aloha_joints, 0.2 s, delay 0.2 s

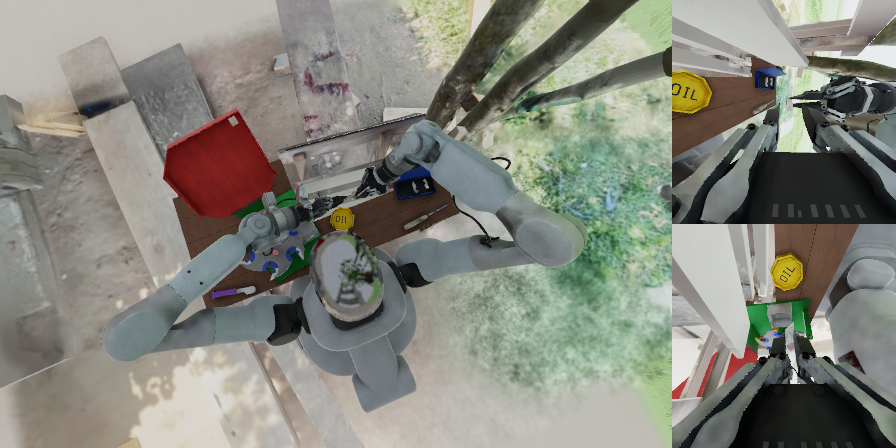R joints -49 -54 29 122 -91 2 67, 270 -143 690, -5 56 -83, -100 -7 1, 11. L joints 82 44 -65 -137 159 20 3, 274 -90 706, 7 -91 -42, 4 -41 91, 29. Camera 51 23 1626, 17 -7 -98, -37 -93 0
[1.437, 0.773, -1.128, -2.389, 2.780, 0.352, 0.060, 0.32, -0.855, -0.938, 0.502, 2.133, -1.595, 0.026, 1.177, 0.12]

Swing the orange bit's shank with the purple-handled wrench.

[1.293, 0.657, -0.995, -2.410, 2.578, 0.336, -0.100, 0.33, -0.855, -0.938, 0.502, 2.133, -1.595, 0.026, 1.177, 0.00]
